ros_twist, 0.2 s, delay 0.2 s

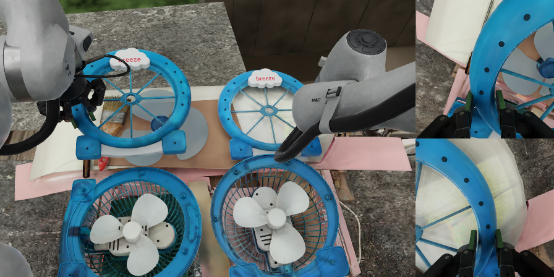R 615 -287 95, 14 1 -99, -41 -91 -7, 24. L 603 266 226, 2 4 -100, 40 -92 -3, 31. Camera 126 37 892, 51 -5 -86, -10 -99 0

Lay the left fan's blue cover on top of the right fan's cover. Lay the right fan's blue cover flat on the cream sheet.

right_twist: {linear: {x: -0.001, y: 0.003, z: 0.002}, angular: {x: 0.00, y: 0.00, z: 0.00}}
right_gripper: {position: 0.000}
left_twist: {linear: {x: -0.004, y: 0.000, z: 0.001}, angular: {x: 0.00, y: 0.01, z: 0.00}}
left_gripper: {position: 0.000}
